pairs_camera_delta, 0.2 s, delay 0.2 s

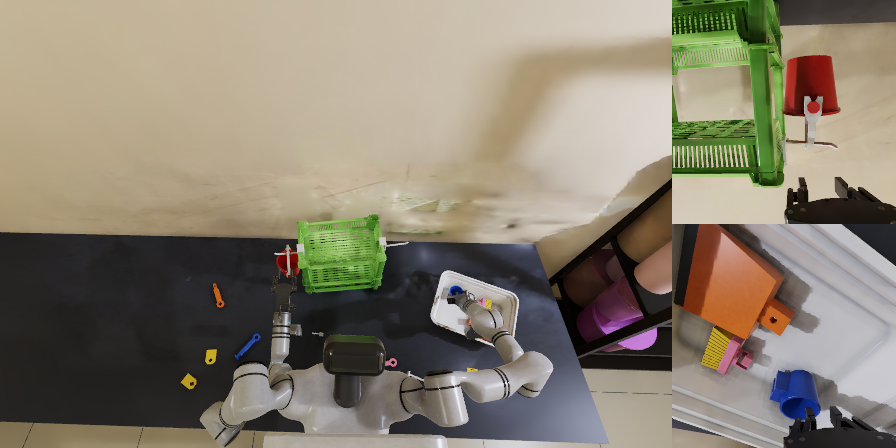R 473 287 1410, 0 -4 100, -98 18 1, 25. L -178 175 1235, 1 -92 38, -100 -2 -3, 39. Camera 1422, -1 -54 -84

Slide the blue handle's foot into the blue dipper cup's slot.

R: position x=-2 y=-1 z=+24 rotation rx=-0.2 ry=-0.4 rz=+0.5 grip=+2 | L: position x=+0 y=+0 z=+0 rotation rx=-0.1 ry=+0.0 rz=+0.0 grip=+1
